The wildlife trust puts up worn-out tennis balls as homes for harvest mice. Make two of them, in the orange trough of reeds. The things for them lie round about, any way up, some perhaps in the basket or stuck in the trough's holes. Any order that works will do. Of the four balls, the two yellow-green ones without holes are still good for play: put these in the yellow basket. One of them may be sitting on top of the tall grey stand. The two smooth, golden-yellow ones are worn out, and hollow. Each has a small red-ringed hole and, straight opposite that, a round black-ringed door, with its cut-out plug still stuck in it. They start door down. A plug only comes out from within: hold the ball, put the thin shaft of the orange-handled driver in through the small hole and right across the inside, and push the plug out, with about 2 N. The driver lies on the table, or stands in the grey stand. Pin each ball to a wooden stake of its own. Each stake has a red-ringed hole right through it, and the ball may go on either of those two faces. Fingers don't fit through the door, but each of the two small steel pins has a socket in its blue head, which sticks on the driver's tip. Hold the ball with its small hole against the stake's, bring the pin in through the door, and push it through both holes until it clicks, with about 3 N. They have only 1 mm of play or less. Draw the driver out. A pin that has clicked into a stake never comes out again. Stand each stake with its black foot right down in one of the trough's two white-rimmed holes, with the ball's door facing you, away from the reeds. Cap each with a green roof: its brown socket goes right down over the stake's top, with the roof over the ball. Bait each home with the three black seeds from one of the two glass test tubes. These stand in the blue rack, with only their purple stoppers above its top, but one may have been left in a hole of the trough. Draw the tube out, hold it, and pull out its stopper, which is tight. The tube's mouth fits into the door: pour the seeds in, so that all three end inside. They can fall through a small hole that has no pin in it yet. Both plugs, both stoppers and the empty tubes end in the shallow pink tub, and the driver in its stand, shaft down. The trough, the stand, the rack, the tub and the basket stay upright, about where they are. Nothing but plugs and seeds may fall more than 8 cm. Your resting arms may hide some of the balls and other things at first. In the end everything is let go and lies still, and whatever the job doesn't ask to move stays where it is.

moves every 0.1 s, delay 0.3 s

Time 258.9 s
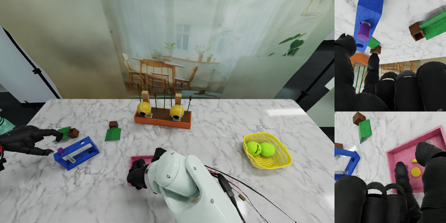C547 R484630302514570570588459523029e553595212 L397619312549587501500499600035e374531216

R500490501 L502507499
R500493501 L500505499
R500497501 L501506499
Re495500498 L502507499
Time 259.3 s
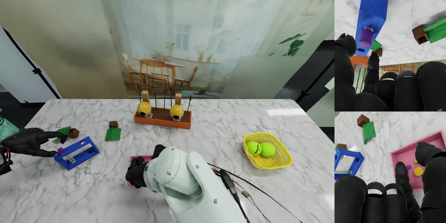C547 R484625302514570570588459523029e553595213 L399623312550587501500499600035e375532218

Re495500498 L503508499
L503508499
L501505499499500500465
L499503498499500500465
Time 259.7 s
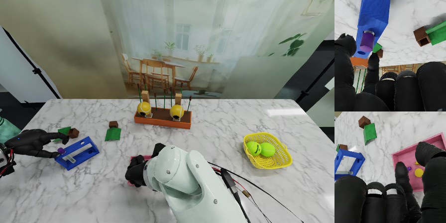C547 R484624302514569571588458523030e553595213 L400625313550587501500499600035e375533219

L499501499499499500490
L499501499499499500490
L499502499500500500490
L498502499
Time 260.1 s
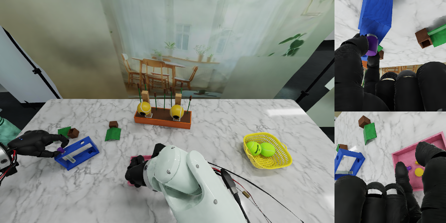C547 R484624302514569571588458523030e552595213 L400626313550587500500500600014e375534220

L499502498
L499501499
hold
hold
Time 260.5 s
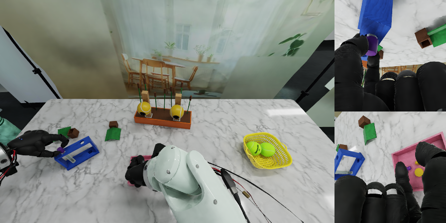C547 R484624302514569571588458523030e552595213 L400626313550586501500499600014e375534220

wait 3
R500497499503499500500 L500495499
R500494497507498500500 L500489499
R500494496509497500500 L499479501
R500495495508497501500 L500472503
R500495495508498501500 L501469503
R500495495508498500500 L502468503
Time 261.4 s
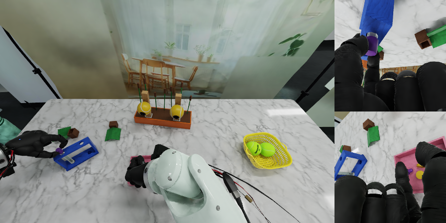C547 R484622302513564576588457522030e553595210 L400624311550587499500501600014e375532218

R499495494508497500500 L502468503
R499495495509497501500 L502468503
R500495495509497501500 L502469503
R500496494508497500500 L501469503
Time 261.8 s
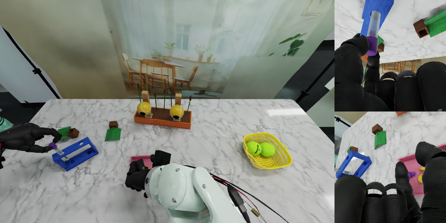C547 R484619301509554583587455519030e556595205 L400614312550587499499501600013e374528213

R500495494508498500500 L509469503502501502490
R499495494508498501500 L517469503503502506490
R499496494507497501500 L529475503502504510490
R500497495507497500500 L536483503500505512490
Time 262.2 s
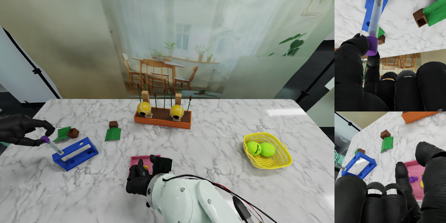C547 R484617299505543590587454517030e560595200 L400603312549587499499501600013e373525208

R500498496505498500500 L533487503500505509490
R499498495505499500500 L533489503497505509490
R499496496507498500500 L535491502493504511490
R499498495505498500500 L532490504495504507490
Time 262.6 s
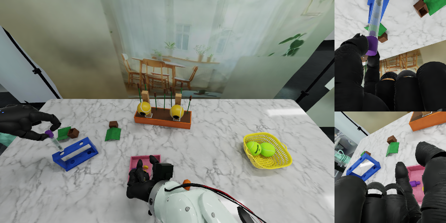C547 R484614298502533595587453515030e563594196 L410596312535594497503502600013e373524206

R500498496505498500500 L531491504493503506490
R499496495507498501500 L534493503488503508490
R500498496505499500500 L529491505493504504490
R500499495505498500500 L526491506492502502490
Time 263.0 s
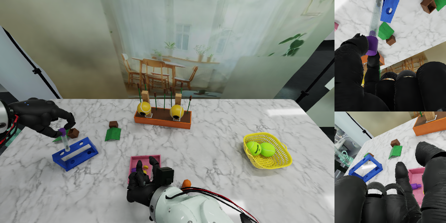C547 R484613296500524597587452512030e565593194 L421594312521597485506514599013e374526213

R499495495508497501500 L528494503485500503490
R500497494508497500505 L537491506484502501490
R499497493508498500505 L534491507484501499490e521512545
R499497493508498501500 L531493507484499496490e522512539
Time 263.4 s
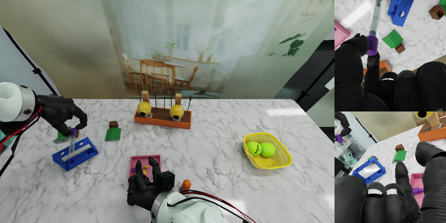C547 R484611295497515599587452510030e568592192 L431593311513593467506533594013e377529226

R499498492508497501500 L532495505484498494490
R500499493508497500500 L528496505484498493490
R499499493508497500500 L528495506485497491490
R499498493508497500500 L525496506486496490490
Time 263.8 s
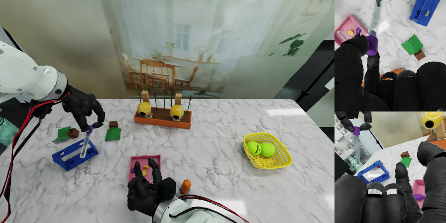C547 R483608293494501600588452506033e572591190 L445591312516581444507556583013e384532243

R499499493508498500500 L525496505486496489490
R499499493508498500500 L524497504487496487490
R499500492507497500500 L524498503489496486490
R500499493508497500500 L522499503490495486490
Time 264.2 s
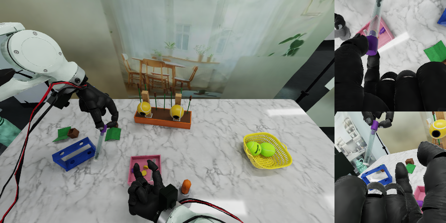C547 R483606291490488599588452503033e575590189 L456589312528563427512573568013e392535253

R499499493508497500500 L521499503490494485490
R499501492508497500500 L521499503491494485490
R499501492508498501500 L520499502493494485490
R500503495504499500500 L512499502496496490491
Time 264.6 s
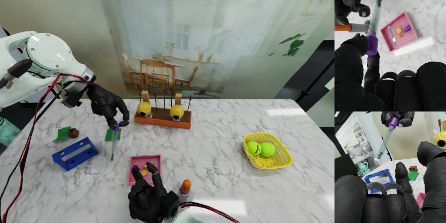C547 R483604288487476596588453500033e577589189 L466588313544542421524580555013e397539257

R499502496503498500500 L509500502497496492491
R499501495505498500500 L513498502498496490491
R500502496505499500500 L512500501498496490491
R500502497 L508500501498497493491
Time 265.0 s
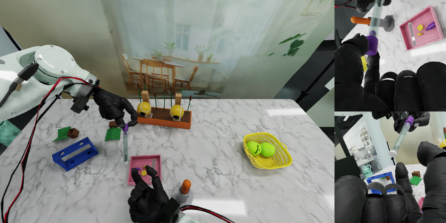C547 R483604286484467593589454498033e579588189 L472587313555525421534580550013e399544257

R498500501503499500500 L503500501499499497491
R497497503504498500500 L501499502
R497497505504498500500 L501499502
R497496506505499500500 L501499502
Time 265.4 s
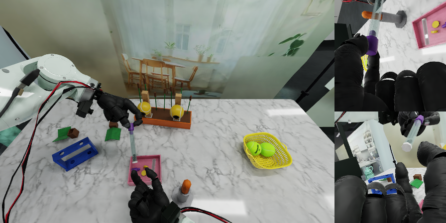C547 R483604285483461591589454497033e579588190 L476587313561516423541577548013e399547256

R497497506505499500500 L501499502
R498498503
hold
hold
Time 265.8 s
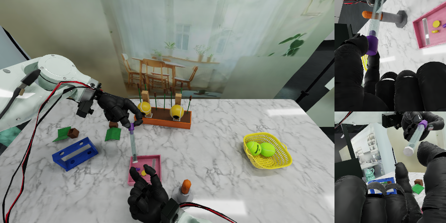C547 R481602287481456588589454496033e579589192 L476587313561516422541577548013e400547256

hold
R497494509
R494488518
R496488517
R498492511500500501500
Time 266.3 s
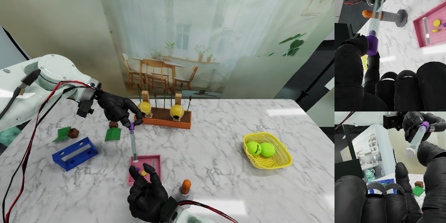C547 R481602288481454587589454496033e579590193 L476587313561516423541577549013e400547257

R499497508
R499497507
R499498507499500499500
R498498507
